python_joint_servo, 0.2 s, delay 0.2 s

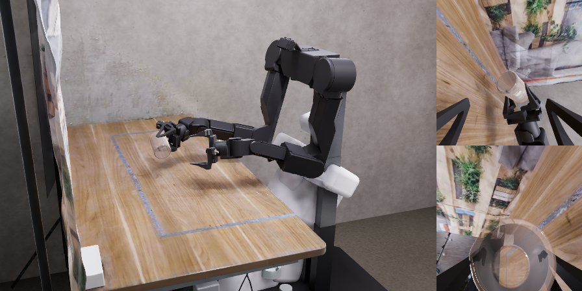R joints -22 -12 -15 -85 -56 -10 46, 581 -129 131, 88 45 -17, -3 -29 -96, 67. L joints 6 11 -8 102 63 18 -29, 489 23 142, 87 -48 -10, -4 -27 96, 99. Camera 1004 1677 791, -33 -88 -34, -94 35 0
right.servo_j([-0.381, -0.205, -0.260, -1.484, -0.980, -0.181, 0.806])
right.gripper.move(0.067)
left.servo_j([0.108, 0.190, -0.137, 1.776, 1.101, 0.317, -0.501])
left.gripper.move(0.099)

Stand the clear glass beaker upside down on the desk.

right.servo_j([-0.321, -0.240, -0.181, -1.514, -1.137, -0.194, 0.711])
right.gripper.move(0.027)
left.servo_j([0.128, 0.207, -0.095, 1.712, 1.231, 0.283, -0.483])
